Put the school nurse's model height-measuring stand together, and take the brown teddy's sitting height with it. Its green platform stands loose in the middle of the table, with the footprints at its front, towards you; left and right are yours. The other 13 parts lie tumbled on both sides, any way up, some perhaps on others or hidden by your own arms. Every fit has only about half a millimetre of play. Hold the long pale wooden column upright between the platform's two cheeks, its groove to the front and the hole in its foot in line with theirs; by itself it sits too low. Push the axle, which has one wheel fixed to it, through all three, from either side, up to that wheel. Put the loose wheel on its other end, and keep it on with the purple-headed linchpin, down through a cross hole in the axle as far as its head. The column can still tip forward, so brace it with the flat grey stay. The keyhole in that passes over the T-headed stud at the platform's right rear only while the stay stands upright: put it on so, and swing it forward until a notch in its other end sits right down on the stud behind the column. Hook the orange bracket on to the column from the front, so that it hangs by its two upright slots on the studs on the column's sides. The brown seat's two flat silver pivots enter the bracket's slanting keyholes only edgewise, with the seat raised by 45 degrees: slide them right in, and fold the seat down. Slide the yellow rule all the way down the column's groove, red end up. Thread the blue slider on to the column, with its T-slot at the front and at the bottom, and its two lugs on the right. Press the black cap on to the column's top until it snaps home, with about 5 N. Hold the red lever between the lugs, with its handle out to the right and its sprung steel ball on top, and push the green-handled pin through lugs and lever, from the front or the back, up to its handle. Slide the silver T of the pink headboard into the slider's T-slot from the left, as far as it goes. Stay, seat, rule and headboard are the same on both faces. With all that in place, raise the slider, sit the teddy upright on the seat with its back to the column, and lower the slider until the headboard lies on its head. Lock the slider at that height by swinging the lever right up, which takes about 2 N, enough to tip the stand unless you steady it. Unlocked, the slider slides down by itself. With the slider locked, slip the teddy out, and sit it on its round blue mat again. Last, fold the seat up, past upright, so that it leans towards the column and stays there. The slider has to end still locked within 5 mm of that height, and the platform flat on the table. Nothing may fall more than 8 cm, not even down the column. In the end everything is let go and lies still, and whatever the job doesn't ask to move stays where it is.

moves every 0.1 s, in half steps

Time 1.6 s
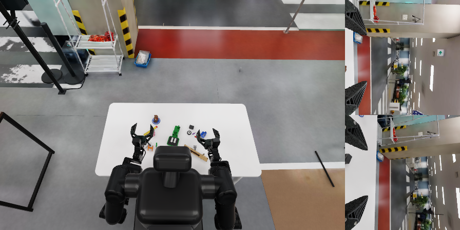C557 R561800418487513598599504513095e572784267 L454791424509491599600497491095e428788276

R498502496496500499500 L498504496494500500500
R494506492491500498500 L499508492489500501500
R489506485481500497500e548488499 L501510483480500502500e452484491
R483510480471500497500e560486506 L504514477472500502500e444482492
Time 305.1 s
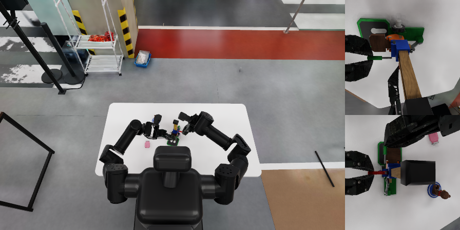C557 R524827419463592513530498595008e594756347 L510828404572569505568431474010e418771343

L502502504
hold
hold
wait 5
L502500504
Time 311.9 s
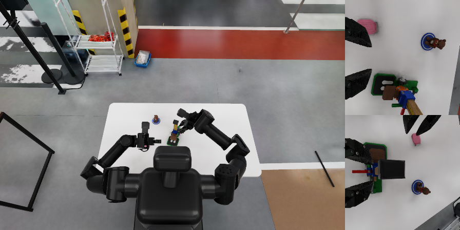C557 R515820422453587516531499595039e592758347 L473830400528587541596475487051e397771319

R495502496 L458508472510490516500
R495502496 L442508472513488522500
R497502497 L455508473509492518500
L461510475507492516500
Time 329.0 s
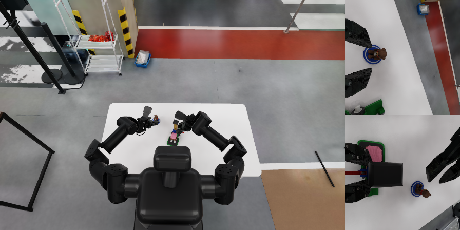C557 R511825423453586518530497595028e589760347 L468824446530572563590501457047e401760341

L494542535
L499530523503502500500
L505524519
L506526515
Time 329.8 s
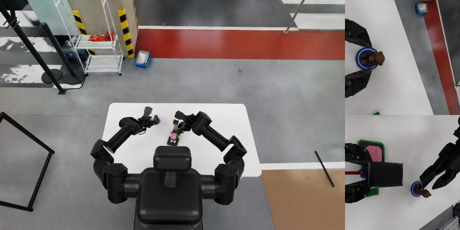C557 R511825423453586518530497595028e589760347 L468834453531571564590501456047e407762344

L505510507
L506512505
L506514505
L505508504
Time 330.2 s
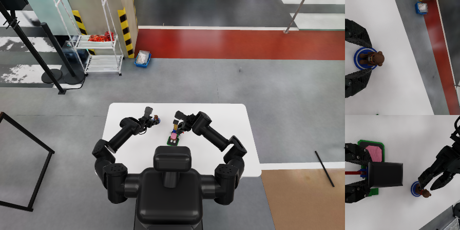C557 R511825423453586518530497595028e589760347 L468836455531571564590501456047e409763345

L504502501
hold
L504500501
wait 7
L502510504
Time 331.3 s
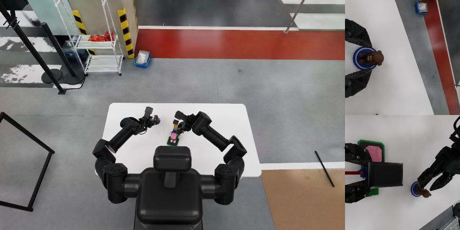C557 R511825423453586518530497595028e589760347 L469836455531570564590501456047e409763345

L505518507
L505514504
L503510505501500498500
L502510507
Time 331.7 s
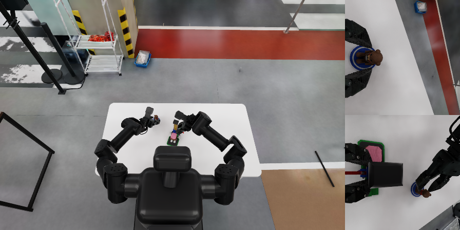C557 R511825423453586518530497595028e589760347 L470839457531570565590501455047e411764346

L502516504
L502514501
L502510504
L500506506
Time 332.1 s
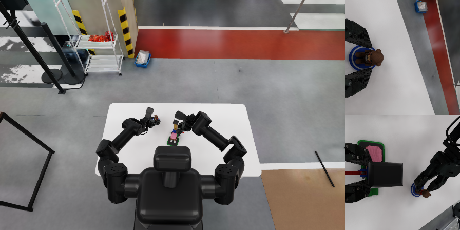C557 R511825423453586518530497595028e589760347 L470841458531570565590501455047e413764346

L503506505
L502508507
L502504504
hold
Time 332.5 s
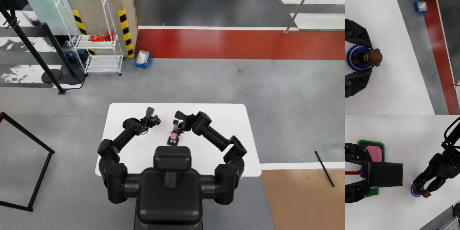C557 R511825423453586518530497595028e589760347 L471842459531570565590501455047e414764347

L500500500500498500460
L500500500500498500460
L501500498498500499461
L501500498498500499465
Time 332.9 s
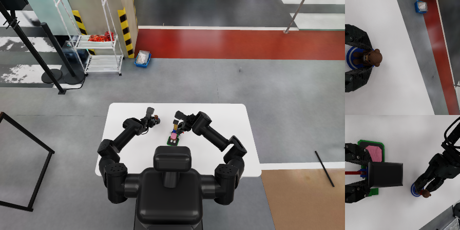C557 R511825423453586518530497595028e589760347 L471842459531570565590501456036e415764347

L498500499500500500465
L497500500500500500465
hold
L500500500
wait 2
R502484501
R503468503
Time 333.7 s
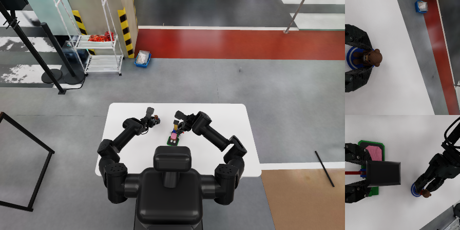C557 R512824422453587517530497595028e589760347 L471842458531570564590501456036e414764347

R503458505
R500456506
R500460506
R500458506
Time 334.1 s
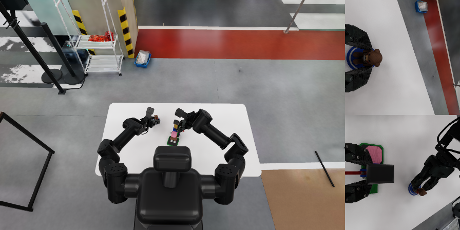C557 R512817422453587517530498595028e590757349 L471842458531570564590501456036e414764347

R500460506
R500458506
R499458504
R500458506
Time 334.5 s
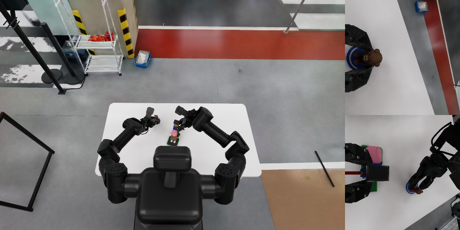C557 R512812422453587517530498595028e591755350 L471842458531570564590501456036e414764347

R500460506
R500460506
R497474503
R497490503
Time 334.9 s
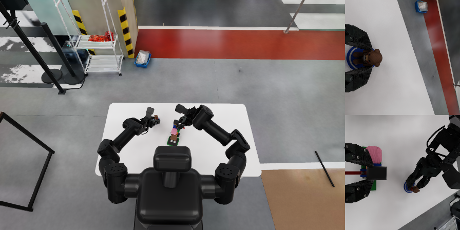C557 R512806422453587517530497595028e591753351 L471842458531570564590501456036e414764347

R497496503
R499498504
R500498503
R499498502
hold
R500498503
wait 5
L497490500
L495480503
L497460497
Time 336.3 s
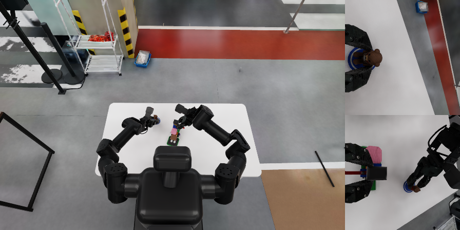C557 R512806423453587517530497595028e591753351 L469840458531570564590501456036e412763347

L499444492
L494446469
L490454450503498500490
L494478458
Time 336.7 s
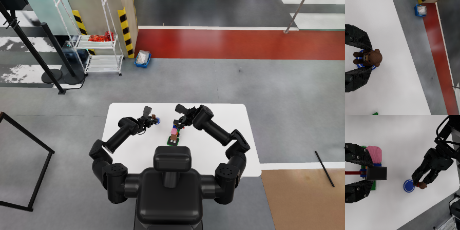C557 R512806423453587517530497595028e591753351 L467831452530570565590502457036e404762342

L496482455
L488474443
L483474439501500498490
L489474439
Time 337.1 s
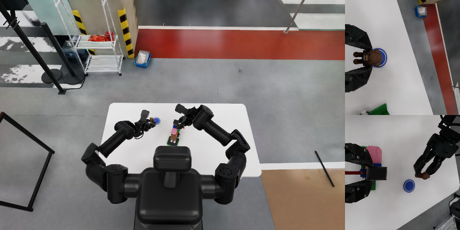C557 R512806423453587517530497595028e591753351 L463827441530569566591501458036e396761335

L487472434501498498490
L489474444e469498456
L494476442e472498456
L492474435500498500490
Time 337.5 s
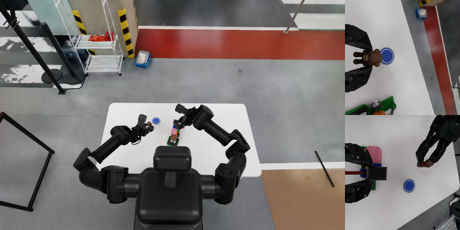C557 R512806423453587517530497595028e591753351 L460822430528569566591502459036e389759326

L493480450
L500480450501500498490
L498476441501498498490
L504478433501498498490
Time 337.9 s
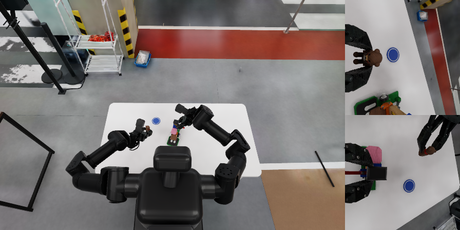C557 R512806423453586517530497595028e591753351 L459817419527569567592502461036e383755319

L509480437
L515486442501498498490
L517488449
L530494452498498499490
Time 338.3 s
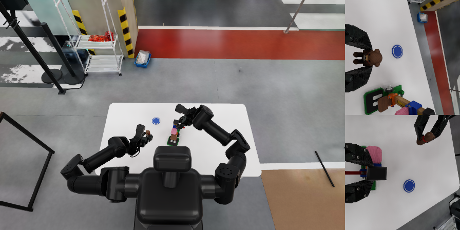C557 R512806423453586517530497595028e591753351 L460815409526568569593502463036e379752314

L536496457
L547500466501500498490
L547504472501498498490
L552506481
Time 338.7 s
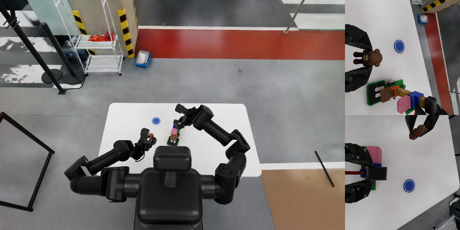C557 R512806423453586517530497595028e591753351 L468815402524568570594502466036e383758314

L556508487501498498490
L562510495
L566516496
L571516502501498498490
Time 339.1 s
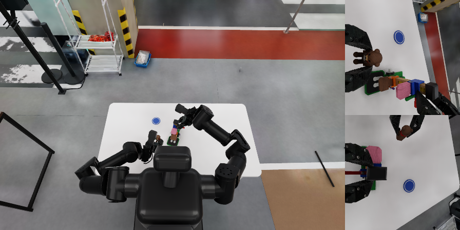C557 R512806423453586517530497595028e591753351 L480818401523567571594502467036e392767316

L572518508
L547512503
L543514505500498500490
L553518511
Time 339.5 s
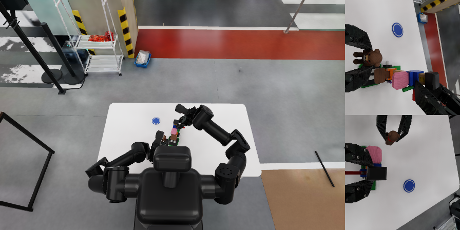C557 R512806423453586517530497595028e591753351 L491821403522567571595503469036e402775320

L554514504
L542512509500498500490e545526506
L538512511e546524505
L539512507
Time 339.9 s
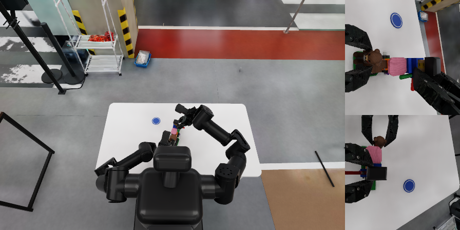C557 R512806423453586517530497595028e591753351 L500824404521567571595502470036e411780322

L526508503
L519506508
L515506513
L514504512
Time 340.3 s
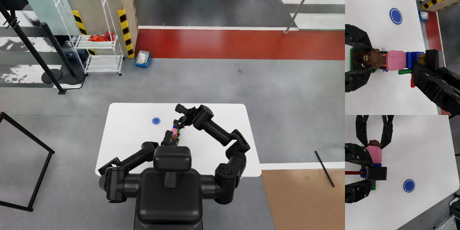C557 R512806423453586517530497595028e591753351 L503826406521567571595502470036e415781323

L514502512501498498490
L512502510
L509502511
L507502514
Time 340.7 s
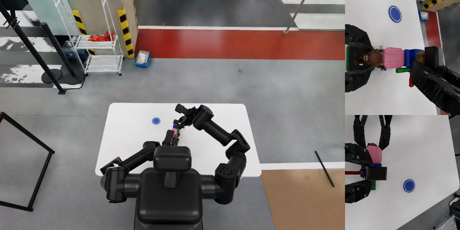C557 R512806423453586517530497595028e591753351 L505827408521567571596502470036e417782324

L504500511
L505498504
L504496501
L504496501
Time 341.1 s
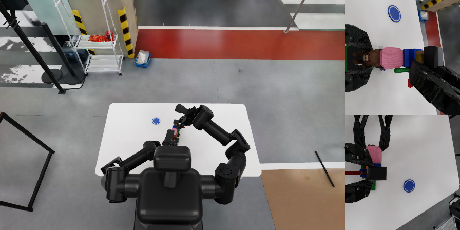C557 R512806423453586517530497595028e591753351 L505827409521567571596502470036e418782325

hold
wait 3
L503500513
L505500519
L505500519499500502490
